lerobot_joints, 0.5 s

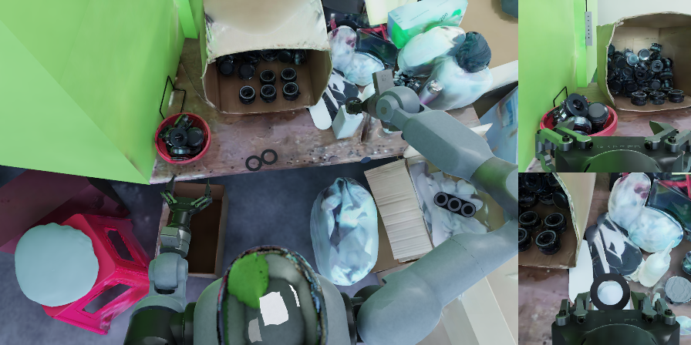R joints 49 32 -96 91 120 -35 22, 618 -327 176, 50 8 -87, 15 -99 -1, 57. L joints 98 -80 -34 -129 -9 13 7, 421 198 156, 96 -17 -24, -18 -98 0, 103. Camera 33 9 1257, 33 -1 -94, -7 -100 -1
{"right_j1.pos": 48.8, "right_j2.pos": 31.9, "right_j3.pos": -96.0, "right_j4.pos": 90.9, "right_j5.pos": 119.6, "right_j6.pos": -35.5, "right_j7.pos": 22.0, "right_grip.pos": 55, "left_j1.pos": 97.9, "left_j2.pos": -80.4, "left_j3.pos": -34.1, "left_j4.pos": -128.9, "left_j5.pos": -8.6, "left_j6.pos": 13.4, "left_j7.pos": 7.2, "left_grip.pos": 100}

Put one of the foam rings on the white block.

{"right_j1.pos": 47.8, "right_j2.pos": 35.4, "right_j3.pos": -102.3, "right_j4.pos": 88.7, "right_j5.pos": 119.5, "right_j6.pos": -28.9, "right_j7.pos": 18.9, "right_grip.pos": 22, "left_j1.pos": 97.9, "left_j2.pos": -80.4, "left_j3.pos": -34.1, "left_j4.pos": -128.9, "left_j5.pos": -8.6, "left_j6.pos": 13.4, "left_j7.pos": 7.2, "left_grip.pos": 100}
